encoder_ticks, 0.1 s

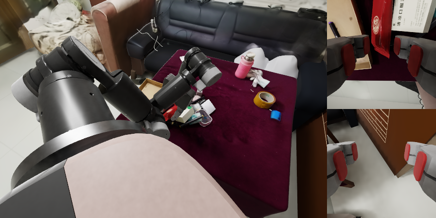R joints -108 91 -112 111 -28 -49 -154, 538 -418 40, 75 -1 -66, -1 -100 1, 106. L joints -114 -107 98 -97 29 127 -17, 340 488 72, -6 22 -97, 28 -93 -22, 59. Torso joints 118. Base. Head 58 52. Camera 42 66 776, 33 52 -79, 85 -53 0
815,3084,779,3308,1728,1489,292,106,751,832,3166,946,2376,3491,1854,59,118,0,0,2048,2708,2638

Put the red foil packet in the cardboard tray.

815,3084,779,3308,1728,1489,292,106,758,830,3170,954,2382,3480,1843,58,118,0,0,2048,2707,2638
